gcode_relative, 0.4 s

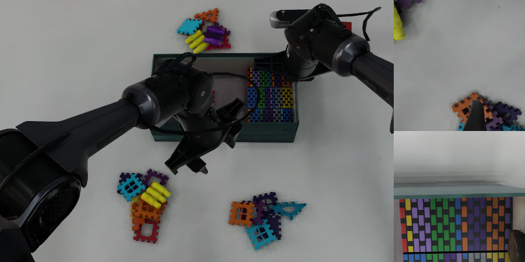R 448 -91 77, 24 0 -97, -1 -100 0, 2. L 268 64 109, -9 -14 -99, 70 -71 4, 61. Camera -12 24 856, 40 9 -91, 3 -100 -8

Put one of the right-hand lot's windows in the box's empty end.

T1 G91 G1 X0.0 Y0.0 Z0.0 A0.0 B0.0 C-0.1 S0.0
T2 G91 G1 X-53.7 Y-18.0 Z-10.1 A-2.2 B5.2 C24.6 S62.0
